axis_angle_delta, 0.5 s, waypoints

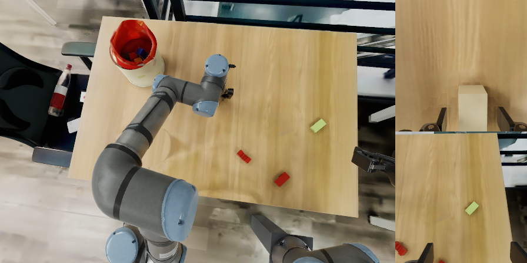R 377 -355 415, 47 1 -88, 1 -100 -1, 87. L 610 61 24, 0 0 -100, 0 -100 0, 61. Camera 266 29 1027, 18 9 -98, 13 -99 -7

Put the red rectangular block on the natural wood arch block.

right gripper: 8.7
left position: -0.1 0.0 4.0; rotation: -0.18 -0.98 -0.01 0.1; gripper: 6.0
